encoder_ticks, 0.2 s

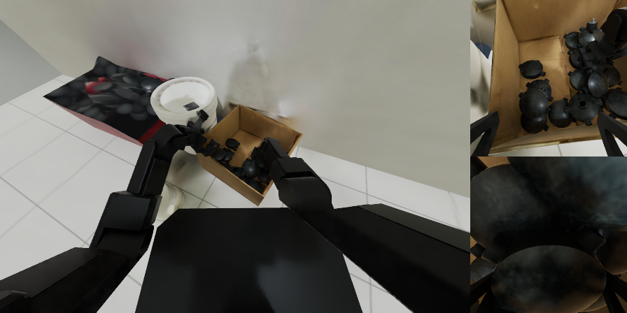R joints -34 -7 2 -31 -12 -27 65, 580 -125 72, -6 9 -99, -41 -91 -6, 99. L joints 14 -18 -10 96 31 -32 -65, 564 136 320, 50 -50 -70, -71 -70 0, 99. Torso joints 329. Base. Camera 220 25 755, 51 1 -86, -1 -100 -1
1665,1965,2066,1695,1906,1737,2786,99,2212,1843,1933,3141,2405,1685,1313,99,329,0,0,2048

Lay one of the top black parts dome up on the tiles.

1662,1965,2066,1698,1906,1737,2785,99,2212,1843,1933,3141,2405,1685,1313,99,329,0,0,2048
